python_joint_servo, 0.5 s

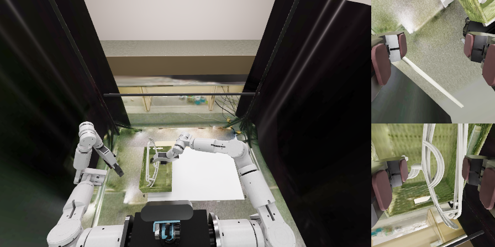R joints 11 103 143 58 -65 34 -120, 553 150 171, 31 40 -86, -11 92 38, 100. L joints -149 -73 112 -107 -69 148 -23, 444 434 258, -7 -4 -100, -64 -76 7, 102. Camera -74 -44 1298, 68 -4 -73, -4 -100 1
right.servo_j([0.183, 1.794, 2.489, 1.013, -1.135, 0.596, -2.092])
right.gripper.move(0.100)
left.servo_j([-2.602, -1.278, 1.955, -1.859, -1.208, 2.583, -0.403])
left.gripper.move(0.102)

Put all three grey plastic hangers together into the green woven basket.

right.servo_j([0.273, 1.736, 2.556, 1.089, -1.142, 0.658, -2.078])
right.gripper.move(0.101)
